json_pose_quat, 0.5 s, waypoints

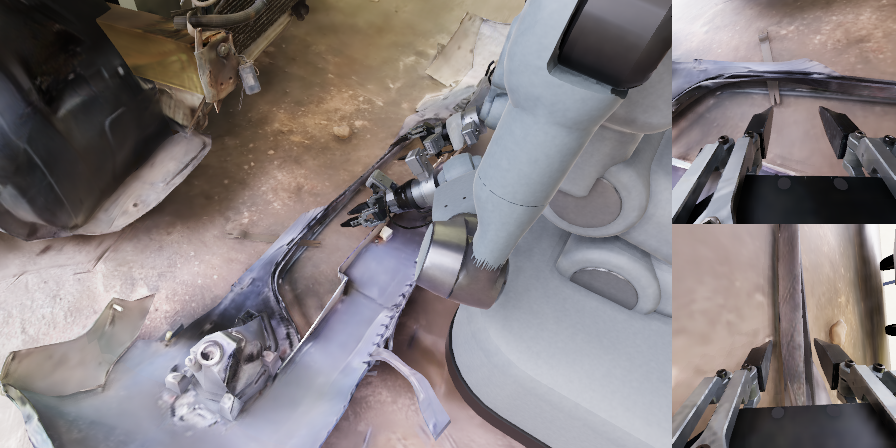R 412 -270 25, 75 35 -56, 61 -3 80, 45. L 363 53 77, 73 32 -61, 24 -95 -21, 47. Camera -46 689 954, 37 -53 -76, -82 -57 0
{"right": {"position": [0.412, -0.270, 0.025], "rotation": [0.194, 0.577, 0.669, 0.427], "gripper": 0.045}, "left": {"position": [0.363, 0.053, 0.077], "rotation": [0.150, -0.894, -0.066, -0.418], "gripper": 0.047}}

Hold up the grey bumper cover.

{"right": {"position": [0.423, -0.263, 0.020], "rotation": [0.193, 0.576, 0.669, 0.428], "gripper": 0.044}, "left": {"position": [0.362, 0.053, 0.077], "rotation": [0.151, -0.894, -0.069, -0.417], "gripper": 0.048}}
